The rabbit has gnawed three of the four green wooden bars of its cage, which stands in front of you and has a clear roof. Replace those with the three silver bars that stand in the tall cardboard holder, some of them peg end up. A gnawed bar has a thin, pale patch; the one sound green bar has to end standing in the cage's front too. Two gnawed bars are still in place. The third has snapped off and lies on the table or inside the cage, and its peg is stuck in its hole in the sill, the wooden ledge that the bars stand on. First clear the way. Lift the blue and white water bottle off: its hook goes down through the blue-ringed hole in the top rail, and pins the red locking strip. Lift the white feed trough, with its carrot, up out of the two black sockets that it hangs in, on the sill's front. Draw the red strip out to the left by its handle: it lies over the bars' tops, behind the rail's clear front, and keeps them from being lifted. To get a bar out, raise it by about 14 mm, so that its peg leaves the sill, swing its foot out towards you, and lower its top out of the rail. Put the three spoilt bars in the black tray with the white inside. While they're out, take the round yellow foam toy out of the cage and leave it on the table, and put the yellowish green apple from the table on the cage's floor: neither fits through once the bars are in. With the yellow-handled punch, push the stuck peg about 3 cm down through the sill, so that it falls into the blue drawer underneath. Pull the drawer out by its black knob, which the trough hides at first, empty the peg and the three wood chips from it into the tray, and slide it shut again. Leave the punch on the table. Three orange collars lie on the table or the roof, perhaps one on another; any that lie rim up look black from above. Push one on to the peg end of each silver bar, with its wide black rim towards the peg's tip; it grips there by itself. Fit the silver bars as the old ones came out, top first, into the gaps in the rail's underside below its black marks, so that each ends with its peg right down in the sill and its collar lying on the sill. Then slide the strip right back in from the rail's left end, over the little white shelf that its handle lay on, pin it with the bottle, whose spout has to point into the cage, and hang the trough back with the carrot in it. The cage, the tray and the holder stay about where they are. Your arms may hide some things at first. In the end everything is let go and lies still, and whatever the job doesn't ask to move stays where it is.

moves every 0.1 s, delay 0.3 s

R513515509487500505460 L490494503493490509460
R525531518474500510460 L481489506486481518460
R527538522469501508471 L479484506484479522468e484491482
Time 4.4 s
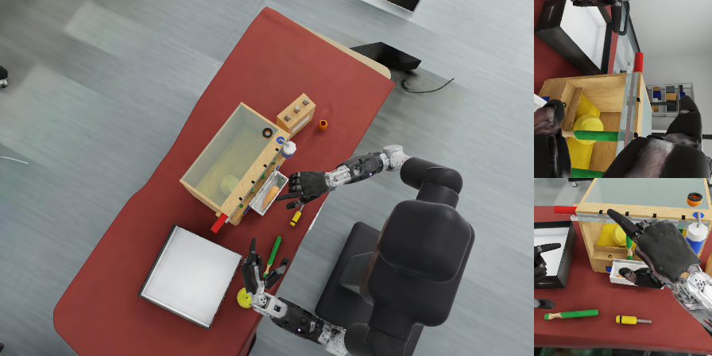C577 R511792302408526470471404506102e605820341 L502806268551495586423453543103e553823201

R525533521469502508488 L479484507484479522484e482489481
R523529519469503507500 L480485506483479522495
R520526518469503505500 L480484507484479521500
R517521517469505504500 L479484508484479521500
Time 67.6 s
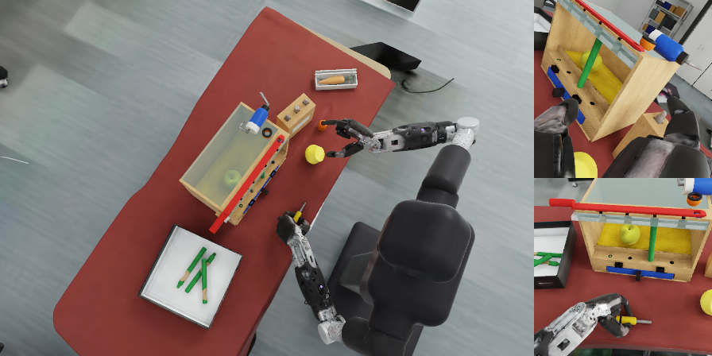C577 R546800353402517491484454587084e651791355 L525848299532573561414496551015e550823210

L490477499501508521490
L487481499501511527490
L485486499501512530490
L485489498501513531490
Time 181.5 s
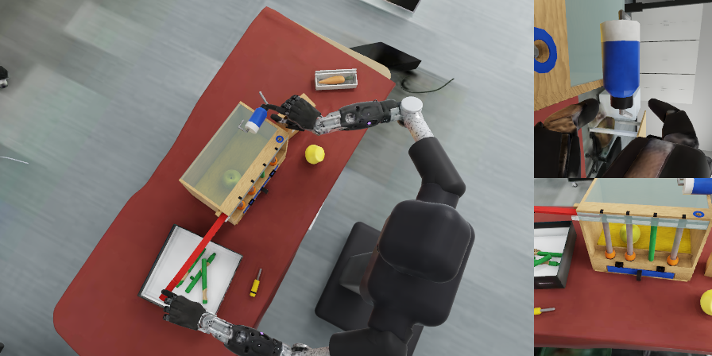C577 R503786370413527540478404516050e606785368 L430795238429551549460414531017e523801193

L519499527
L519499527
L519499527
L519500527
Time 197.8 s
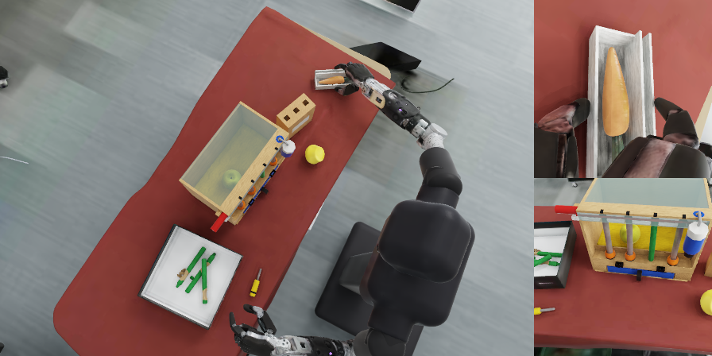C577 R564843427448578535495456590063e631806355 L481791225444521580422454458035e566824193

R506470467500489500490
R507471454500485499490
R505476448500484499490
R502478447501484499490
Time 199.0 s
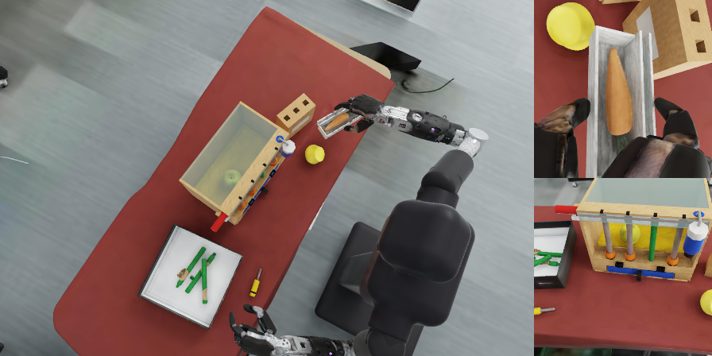C577 R561820375439579506452457576063e656796348 L481791225444521580422454458035e566824193

R468504450500489501490e471520508
R466504451499490501490
R463504453499491501490
R462505455499492501490
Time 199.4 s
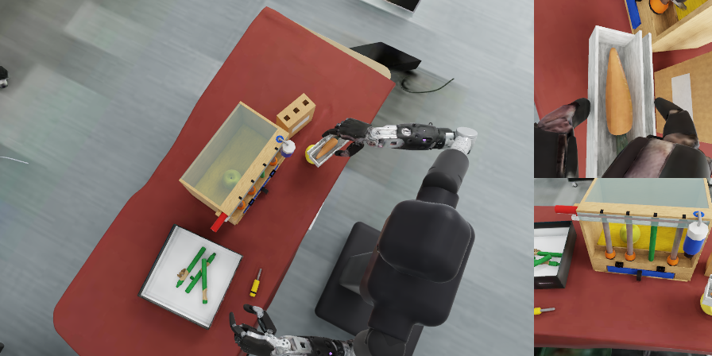C577 R551821353439580496440457568063e649800350 L481791225444521580422454458035e566824193

R459503458500492501490
R457503459500492501490
R454501461500493501490e445520488
R453500463500494501490e445518482
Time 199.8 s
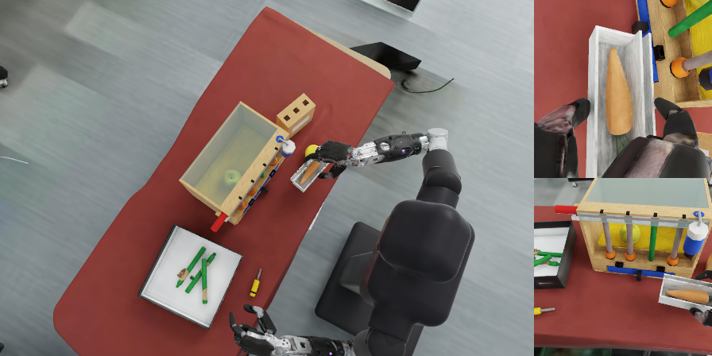C577 R535824334440579488433458560063e632809352 L481791225444521580422454458035e566824193

R454499471500495501490
R455500479500496501490
R465504495
R475509508
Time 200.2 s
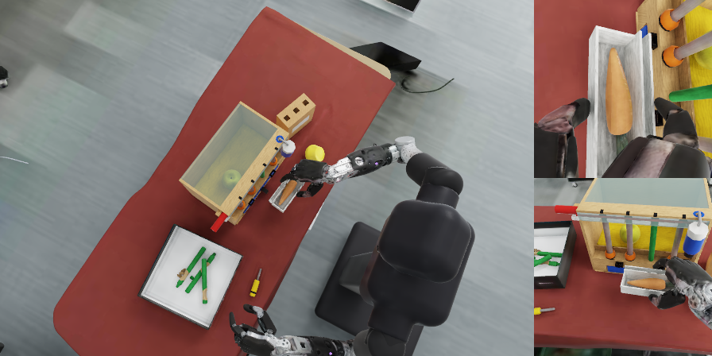C577 R516825319440578483428457554063e610816348 L481791225444521580422454458035e566824193

R487506509e493504492
R496500503e498504494
hold
hold
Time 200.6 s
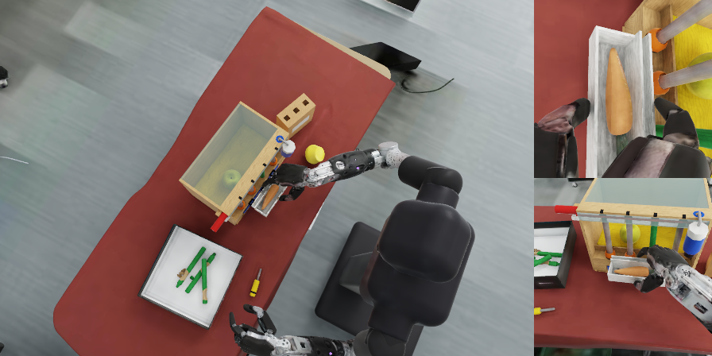C577 R504827317440578481427456552063e598817344 L481791225444521580422454458035e566824193

hold
R498502501
R497503503
R496503504501501501490
R496503503
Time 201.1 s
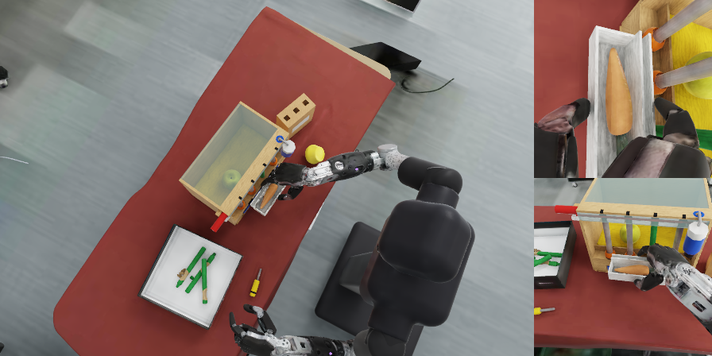C577 R503827317440578481427456552063e598818343 L481791225444521580422454458035e566824193

R497503502
R497502502
R498503501
R499504500
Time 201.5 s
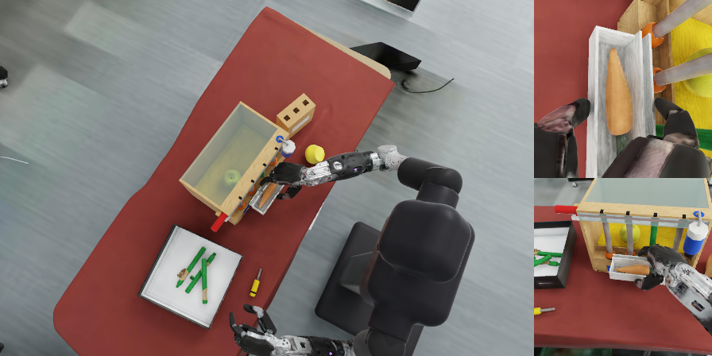C577 R502829319440578482427455552063e598818342 L481791225444521580422454458035e566824193

R499506500e501505493
R499508500e502506492
R500506499
R500502499
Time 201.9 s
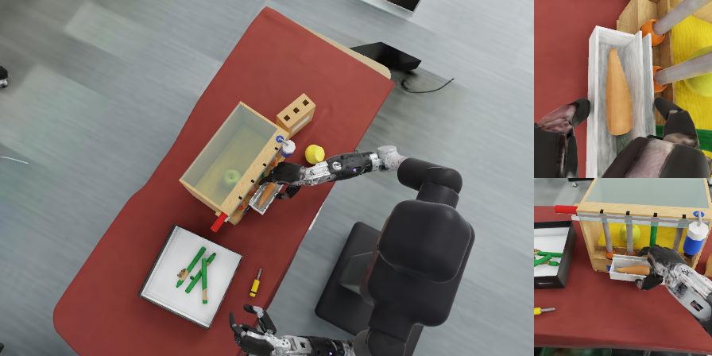C577 R501831319439577482428455552063e598819341 L481791225444521580422454458035e566824193

hold
hold
R500502499499500499490
R500504499499500498490
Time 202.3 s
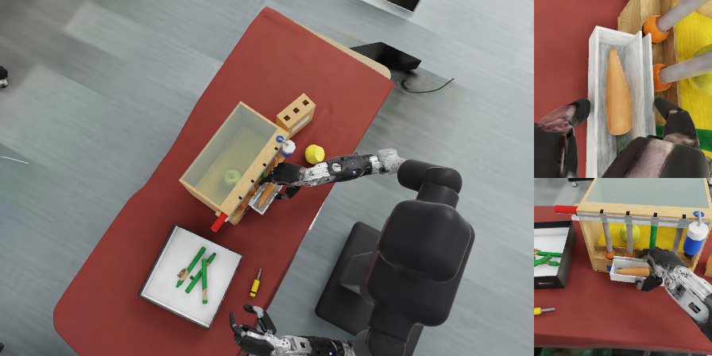C577 R501832319439577483428455552063e598820339 L481791225444521580422454458035e566824193

R500505499498500497490
R500506499498500497490
R500504499
hold
hold
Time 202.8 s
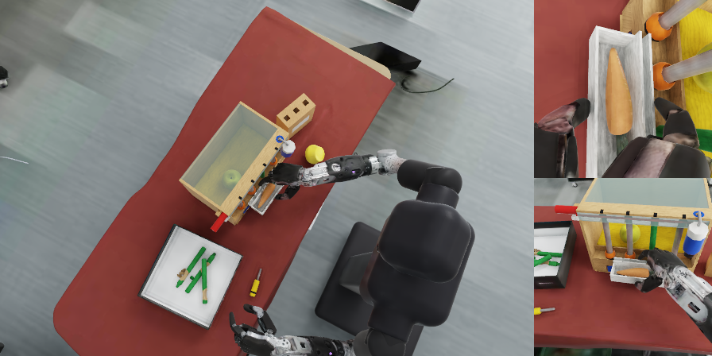C577 R501834319441579482427457553063e598820339 L481791225444521580422454458036e566824193

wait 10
R500501499500500499523
R500500499500500500523
R500500499500500500517
R500500501500500500506
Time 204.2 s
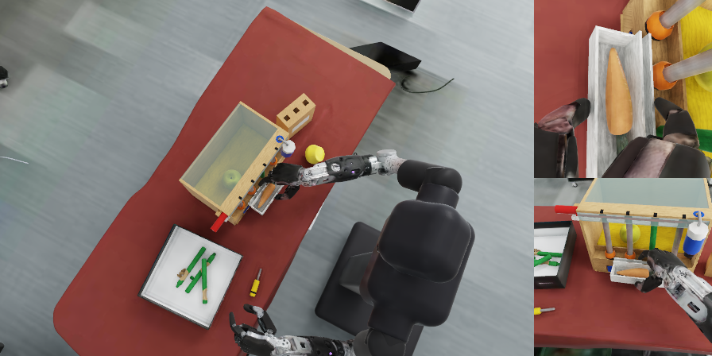C577 R501834319441579481427458553063e597820339 L481791225444521580422454458036e566824193

R501490500
R502480499
R508474495
R514474491
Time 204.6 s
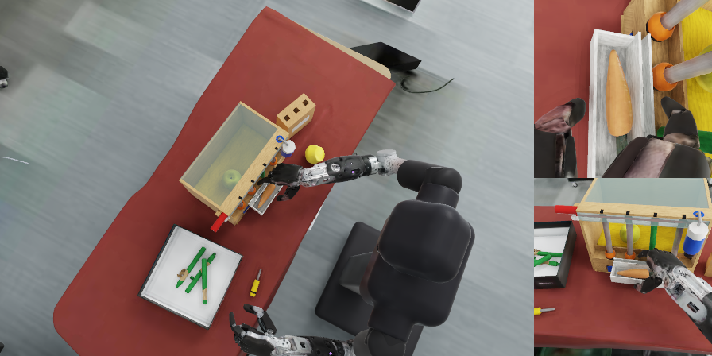C577 R501833319442579481426459553074e597820339 L481791225444521580422454458036e566824193

R527474494499502504500
R538474499497503508500
R542475516493506512500e551513492
R541473532491509516500e558515482
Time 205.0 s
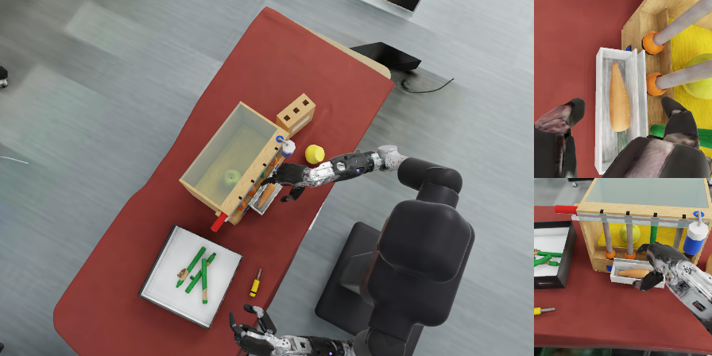C577 R506823316441578481427458554074e600819342 L481791225444521580422454458036e566824193

R541474538490511518500
R541474537489511518500
R524486522494506509500
R507497507
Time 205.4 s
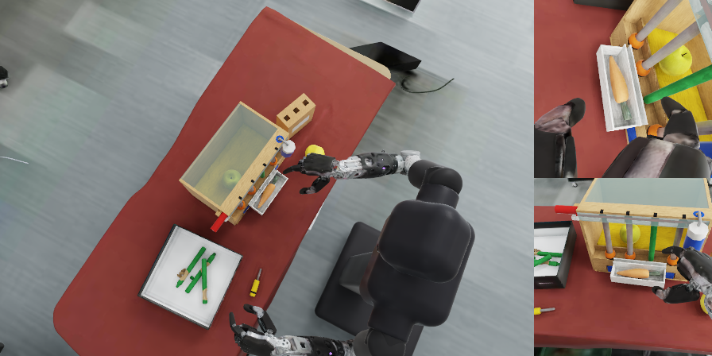C577 R523811324424562480442451565074e618823339 L481791225444521580422454458036e566824193

hold
hold
hold
hold
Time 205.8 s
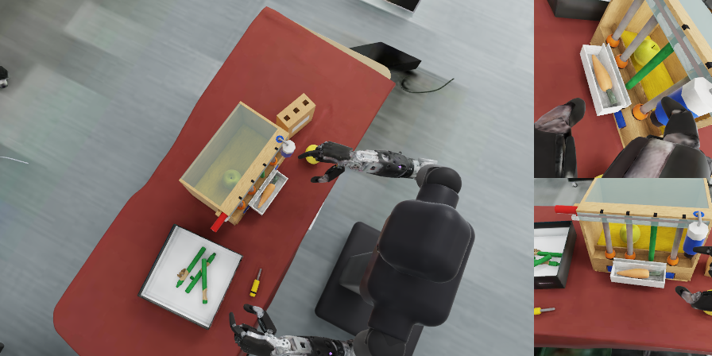C577 R531806331416551481453449572074e630824333 L481791225444521580422454458036e566824193

hold
hold
hold
hold
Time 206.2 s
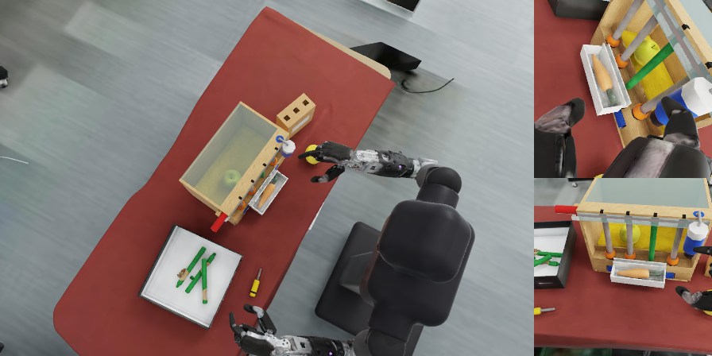C577 R531806331416551481453449572074e630824333 L481791225444521580422454458036e566824193

hold
hold
hold
hold
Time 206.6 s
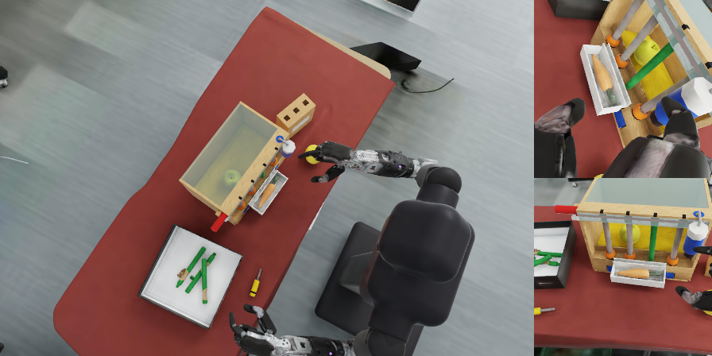C577 R531806331416551481453449572074e630824334 L481791225444521580422454458036e566824193

hold
hold
hold
hold
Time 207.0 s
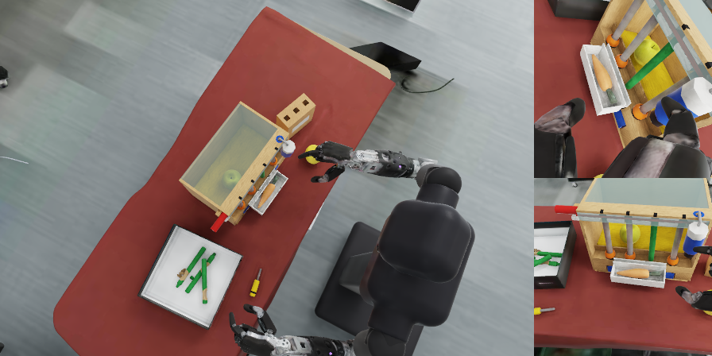C577 R531806331416551481453449572074e630824334 L481791225444521580422454458036e566824193

done
